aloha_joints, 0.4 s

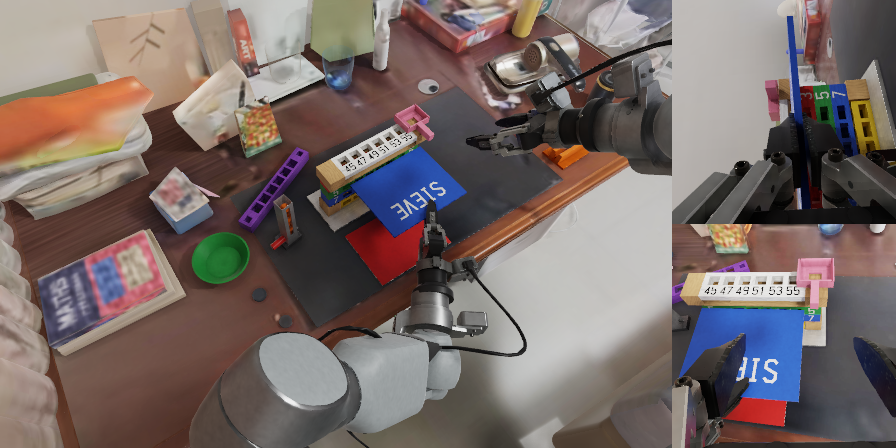R joints -107 -35 92 115 147 -25 45, 575 -131 275, 72 23 -65, 22 -97 -9, 75. L joints -43 -67 114 -114 -38 33 -63, 563 -48 128, 85 -52 0, 0 0 -100, 4. Camera 231 308 814, 47 -22 -86, -44 -90 -1
[-0.746, -1.168, 1.987, -1.998, -0.666, 0.568, -1.103, 0.04, -1.865, -0.603, 1.611, 2.007, 2.563, -0.436, 0.787, 0.75]

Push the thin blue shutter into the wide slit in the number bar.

[-0.748, -1.231, 1.983, -1.981, -0.786, 0.599, -1.167, 0.00, -1.865, -0.603, 1.611, 2.007, 2.563, -0.436, 0.787, 0.75]
